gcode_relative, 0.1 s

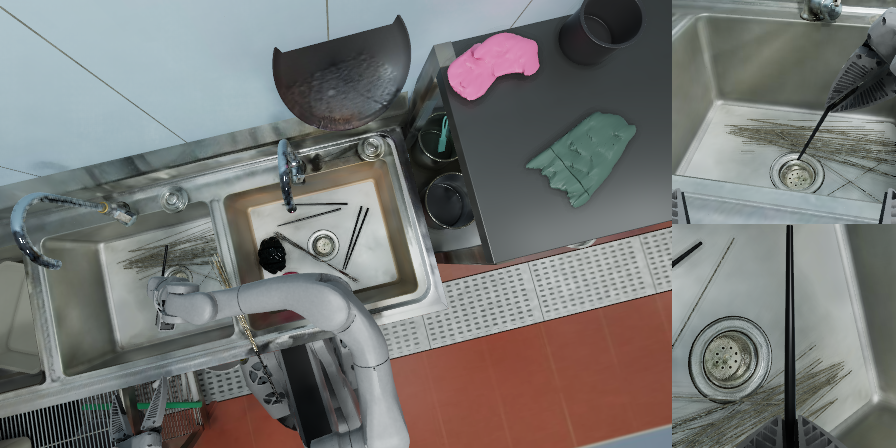R 505 265 205, 24 50 -83, 36 75 55, 6. L 253 342 327, 80 1 -60, 3 -100 1, 119. Camera 412 -264 1249, 8 -3 -100, -35 -94 0

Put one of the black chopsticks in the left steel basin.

T1 G91 G1 X0.3 Y13.3 Z-27.7 A-0.3 B0.1 C-1.6 S0.0
